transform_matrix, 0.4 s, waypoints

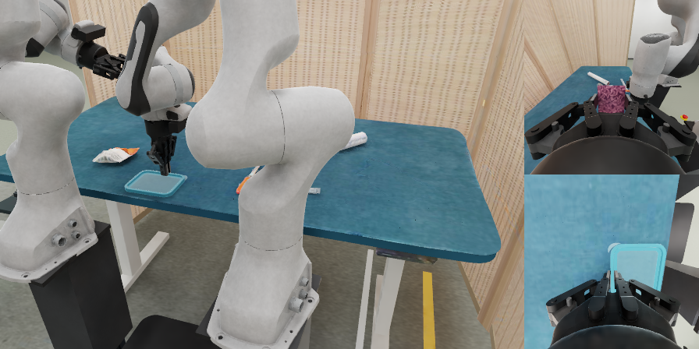R 311 169 26, -3 -1 -100, -100 -6 3, 7. L 418 305 249, 8 -94 -34, -100 -8 0, 53. Camera -536 -428 576, 82 30 -50, 34 -94 0
right matrix: 0.064 -0.998 -0.030 0.311 -0.998 -0.063 -0.014 0.169 0.012 0.031 -0.999 0.026; gripper: 0.007
left matrix: 0.024 -0.997 0.077 0.418 -0.341 -0.080 -0.937 0.305 0.940 -0.003 -0.341 0.249; gripper: 0.053

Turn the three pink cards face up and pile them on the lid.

right matrix: 0.056 -0.998 -0.006 0.312 -0.995 -0.057 0.081 0.178 -0.081 0.001 -0.997 0.041; gripper: 0.026
left matrix: 0.014 -0.998 0.057 0.421 -0.099 -0.058 -0.993 0.313 0.995 0.009 -0.100 0.241
